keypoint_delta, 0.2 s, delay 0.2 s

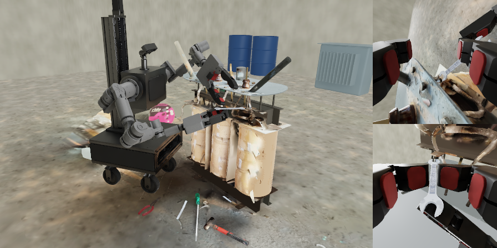R 255 501 1604, 94 -34 6, -5 1 100, 2. L 239 400 1586, 41 49 -77, -48 83 28, 106. Camera 1199, 0 34 94, 100 0 0

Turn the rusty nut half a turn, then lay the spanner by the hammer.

R501500491499500513499500504 L507499498496499496499500499
